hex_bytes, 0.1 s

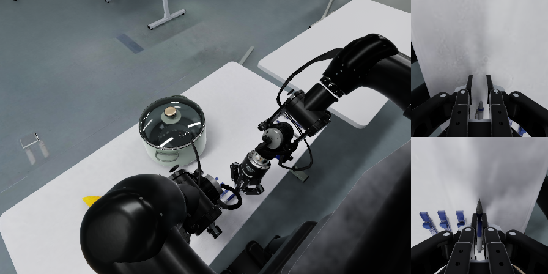R 108 693 251, -30 92 -24, 64 0 -77, 8. L -7 697 150, 0 100 0, -65 0 76, 21. Camera 725, 0 83 56, 100 0 0

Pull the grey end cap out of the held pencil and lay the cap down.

8257FE827800800800FFF7FC8047F4800800800C01
